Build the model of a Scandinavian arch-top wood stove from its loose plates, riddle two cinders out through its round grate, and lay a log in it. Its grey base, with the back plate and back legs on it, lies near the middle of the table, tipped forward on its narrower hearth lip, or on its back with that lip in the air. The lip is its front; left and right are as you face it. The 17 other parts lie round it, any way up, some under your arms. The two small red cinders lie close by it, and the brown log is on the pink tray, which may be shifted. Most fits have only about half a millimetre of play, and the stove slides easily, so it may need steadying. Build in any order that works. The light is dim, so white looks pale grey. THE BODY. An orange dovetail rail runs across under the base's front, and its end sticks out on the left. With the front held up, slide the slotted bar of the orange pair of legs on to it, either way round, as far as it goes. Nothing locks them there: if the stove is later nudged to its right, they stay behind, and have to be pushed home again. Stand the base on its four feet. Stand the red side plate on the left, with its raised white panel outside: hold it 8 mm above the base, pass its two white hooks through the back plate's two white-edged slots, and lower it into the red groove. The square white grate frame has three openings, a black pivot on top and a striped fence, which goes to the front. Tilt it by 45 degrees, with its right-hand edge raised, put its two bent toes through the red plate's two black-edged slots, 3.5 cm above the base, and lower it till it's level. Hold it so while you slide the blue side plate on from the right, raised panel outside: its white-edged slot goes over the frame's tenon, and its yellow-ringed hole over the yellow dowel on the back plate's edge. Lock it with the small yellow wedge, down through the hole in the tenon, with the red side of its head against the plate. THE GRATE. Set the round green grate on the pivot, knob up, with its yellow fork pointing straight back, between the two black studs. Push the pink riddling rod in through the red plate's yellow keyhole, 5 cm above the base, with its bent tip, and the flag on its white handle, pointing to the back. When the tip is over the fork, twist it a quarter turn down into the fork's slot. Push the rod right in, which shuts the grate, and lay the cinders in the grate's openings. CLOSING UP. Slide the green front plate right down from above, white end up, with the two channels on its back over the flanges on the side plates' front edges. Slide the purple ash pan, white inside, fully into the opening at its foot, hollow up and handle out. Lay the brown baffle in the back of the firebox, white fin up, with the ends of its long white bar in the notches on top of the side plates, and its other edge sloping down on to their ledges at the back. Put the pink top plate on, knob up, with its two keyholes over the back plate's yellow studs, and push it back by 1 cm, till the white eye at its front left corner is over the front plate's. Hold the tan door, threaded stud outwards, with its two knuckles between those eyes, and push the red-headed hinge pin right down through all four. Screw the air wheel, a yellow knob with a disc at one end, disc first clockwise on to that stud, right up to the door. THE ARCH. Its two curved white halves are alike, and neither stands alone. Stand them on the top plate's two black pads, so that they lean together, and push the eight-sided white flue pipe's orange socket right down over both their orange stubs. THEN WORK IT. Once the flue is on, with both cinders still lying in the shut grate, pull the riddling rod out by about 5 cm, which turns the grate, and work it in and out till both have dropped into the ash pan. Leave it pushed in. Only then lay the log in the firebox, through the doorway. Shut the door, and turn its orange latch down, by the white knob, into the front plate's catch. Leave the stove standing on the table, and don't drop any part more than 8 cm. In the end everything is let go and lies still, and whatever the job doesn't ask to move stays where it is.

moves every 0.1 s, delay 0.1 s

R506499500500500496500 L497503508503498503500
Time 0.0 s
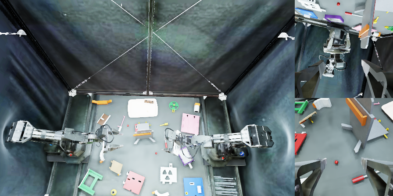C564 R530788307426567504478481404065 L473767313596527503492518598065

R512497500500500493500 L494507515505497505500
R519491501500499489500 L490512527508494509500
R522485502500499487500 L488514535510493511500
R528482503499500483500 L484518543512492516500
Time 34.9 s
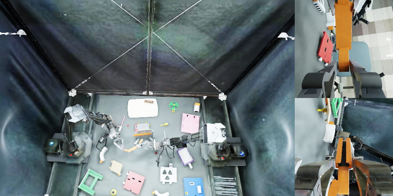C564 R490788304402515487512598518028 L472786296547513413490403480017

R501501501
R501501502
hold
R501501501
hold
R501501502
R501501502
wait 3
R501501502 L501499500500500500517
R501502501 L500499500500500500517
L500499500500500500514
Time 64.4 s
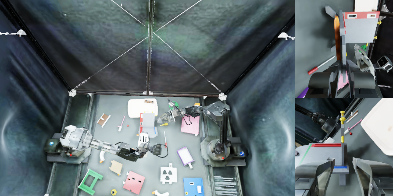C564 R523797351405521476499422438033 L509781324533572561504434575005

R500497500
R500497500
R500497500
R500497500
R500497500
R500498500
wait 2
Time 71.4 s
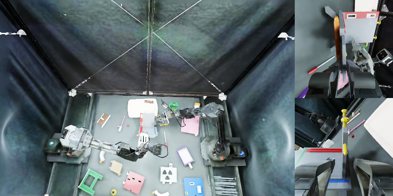C564 R513799348405521476499422437033 L509781324533572561504434575005

R500501498499500501467
R500501498500500500482
R500501499500500500495
R500500499500500500495
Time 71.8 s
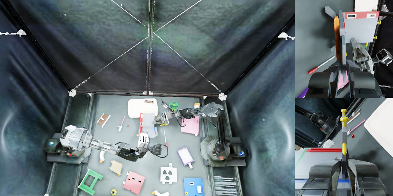C564 R513799348405520476499422438006 L509781324533572561504434575005

R500501499500500500495
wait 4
L500500500500500500517
L500500500500499500517
L500500500500500500513
R500497499 L499502500
R500497499
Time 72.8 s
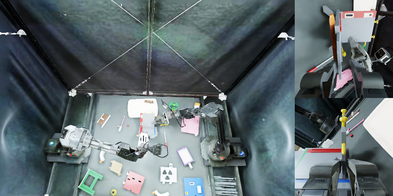C564 R513800348405521476499422437006 L509780325533571562504434575021

R499497498 L499502500
R500497498 L499503499
R500497499 L499503499
R500497499 L499503499
R499497499 L499503499
R500497499 L499503499
R500497499 L499503499
R500497499 L499503499
R499497499 L499503500
R500497499 L499503499
R500498499 L499503500
R500497499 L499503499
R499497499 L499502499
R500498499
R499497499 L499502500
R499497499 L497498496
R499497500 L495494493
R499497499 L493487487
R499497499 L491484483
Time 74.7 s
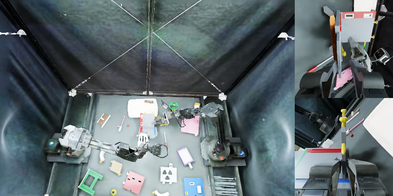C564 R513800348405521476498422438006 L507778323533572561504434575022

R499497499 L480485475497502503500
R500497500 L470487469494504505500
R500495500504500501495 L453497463489507510500
R500494500508500501495 L440507460485509514500
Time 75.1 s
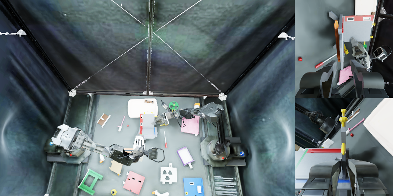C564 R513800348405521476499422437006 L501772315533575557507438578022

R500491500513500501495 L433512458483510517500
R499490500517501500495 L431513458483510517500
R500488502521501500495 L430514458484510517500
R500487503523502500495 L431514457483511517500
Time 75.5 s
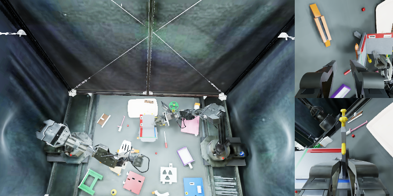C564 R512798345405524478501436423006 L476774299524591534528460587022

R501487504525502500495 L430515457483511518500
R501487505525503500495 L430515457483511518500
R501486505525502500495 L438513463486510516500
R501485505524503500495 L447513468489508515500
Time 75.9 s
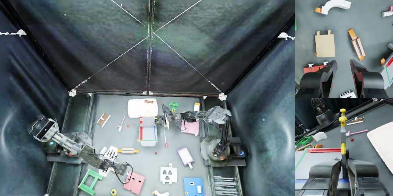C564 R513796344406530486501460408006 L456776286513598514542482589022

R500485504521502501495 L458512475491507512500
R499485503517502501495 L464512479493506511500
R498485501513501501495 L472511484495505509500
R498485502511502502495 L477511488497504508500
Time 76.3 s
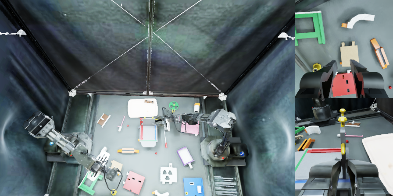C564 R513795344406534495500486401006 L442777277503600501551498586022

R498487502509502502495 L485510493499503506500
R498488502507501502495 L491509496500502505500
R498489502504501502495 L494509498501501505500
R498490503 L495509499501501505500
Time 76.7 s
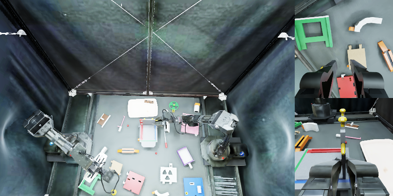C564 R513794344406535498500495400006 L440778276501600498552501586022

R498491502 L495509499501501504500
R498490502 L496509499501501504500
R498491503 L496509499501501504500
R498490503 L497509499501501504500
R498490503 L497509499501501504500
R498490503 L497509499501501504500
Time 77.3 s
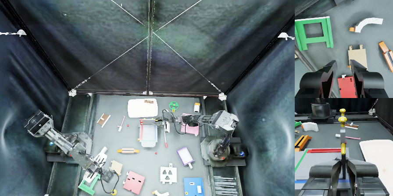C564 R513794344406535498500496400006 L439778275501600498552501585022

R498490503 L497509499502501504500
R498490503 L497509499502500504500
R498492502 L496509500502500504500
R499495502 L497509499501501504500
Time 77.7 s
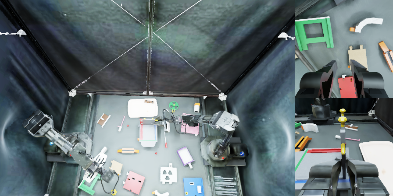C564 R513792344406534499500496400006 L439778275501600498552501585022

R499497502 L497509499501501504500
R499499502 L497509499501500504500
R499499501 L497509499502500504500
R499498501 L497509499502500504500
L497509499501501504500
L497509499501500504500
L497509499501500504500
R499499501 L497509499502500503500
R499499501 L497509499502501503500
L497509499501500504500
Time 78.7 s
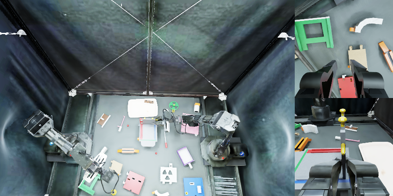C564 R513792344406533499499496400006 L439778276501600498552501585022

L496509498501501504500
L496509499501501504500
L497509499501500504500
L496509499501500504500
R500504500 L497509499501500504500
R500509500499500500495 L497509499501500504500
R500513500 L497509499502501504500
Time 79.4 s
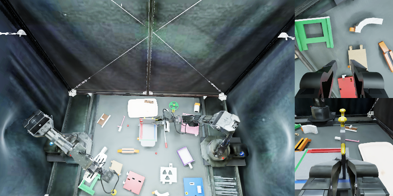C564 R513791344406533499499496400006 L439778275501600498552501585022

R500518499 L497509499502501504500
R501518500 L497509499501500504500
R501518499 L496509499501500504500
R501515499 L497509499501500504500
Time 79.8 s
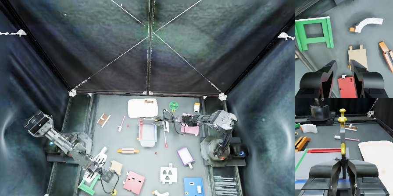C564 R513795345405532500499496400006 L439778275501600498552501585022

R501515499 L497509499502500503500
R502515498 L497509499502501503500
R501514498 L497509499501501504500
R502514499 L497509499501501504500
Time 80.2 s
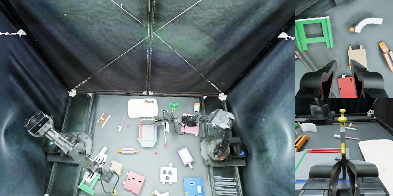C564 R512796345405531500499496400006 L439778275501600498552501585022

R502514498 L497509499501500504500
R502512499 L496509499501500504500
R503511498 L497509499501501504500
R503511498 L497509499501500504500
R503511499 L497509500502500504500
R503511498 L497509500502501504500
R502511498 L497509499501501504500
R503511499 L497509499501500504500
R503511498 L497509499502500503500
R503511498 L497509499502500503500
R503511498 L497509499501500504500
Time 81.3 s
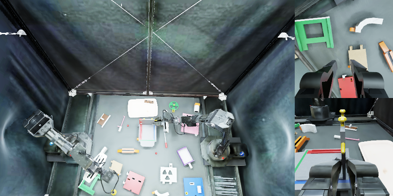C564 R512796345405531500499496400006 L439778275501600498552501585022

R503511499 L497509499501501504500
R503511498 L497509499501501504500
R503511498 L497509499501501504500
R503511498 L497509500501500504500
R503511499 L497509499501500504500
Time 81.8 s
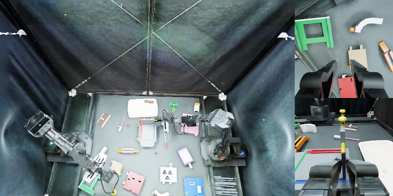C564 R512796345405531500499496400006 L439778275501600498552501585022

R503511499 L498511502499499501522
R503510499 L500513503496498499522
R503510499 L502516507492495496512
R503511498 L503519510490493494500
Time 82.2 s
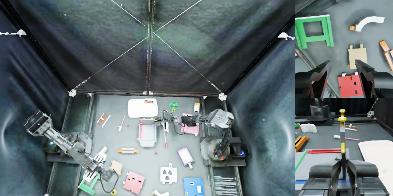C564 R512796345405531500499496400006 L439779276505600494551503586042

R503510499 L505521513488490491500
R503511498 L506523514487489488500
R503511498 L507525515487488486500
R503511498 L508526515488488485500
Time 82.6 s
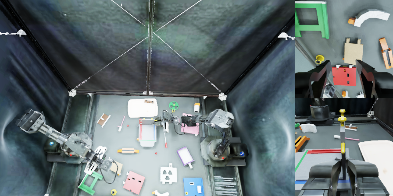C564 R512796345405531500499496400006 L443784281526594478541510591043

R503511498 L508527517489488485500
R503511498 L508527518490487485500
R503511498 L509530520492486485500
R503511498 L509531522493485484500
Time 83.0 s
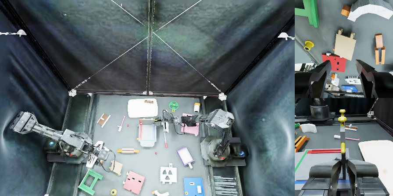C564 R512796345405531500499496400006 L447790287551582472529514595043

R503509499 L511535526496484484500
R503509498 L512538531499483485500
R503510498 L510537530503485490500
R503510499 L507535528506487494500
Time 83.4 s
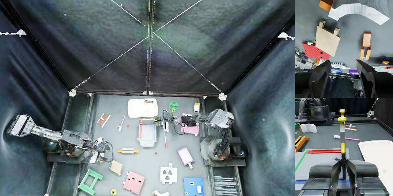C564 R512796345405531499499496400006 L453798296573566482514512598043

R503510498 L504532524507490498500
R503509499 L502529521508492501500
R503510498 L499526516507495503500
R503509499 L497522511507496503500
